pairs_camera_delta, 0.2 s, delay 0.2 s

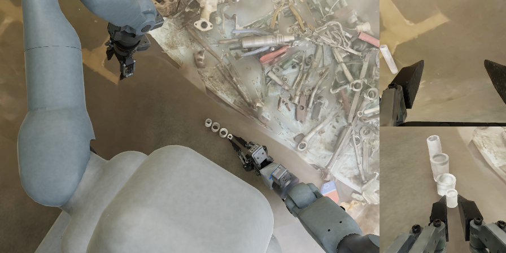R 131 37 1462, -62 -57 54, 72 -68 12, 14. L -214 -167 1363, -30 34 89, 52 84 -14, 69. Camera 1467, 0 -17 -99

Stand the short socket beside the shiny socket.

R: position x=+1 y=+1 z=+6 rotation rx=-0.1 ry=-0.1 rz=+0.1 grip=+16 | L: position x=+0 y=+0 z=+0 rotation rx=-0.1 ry=+0.0 rz=+0.0 grip=+1
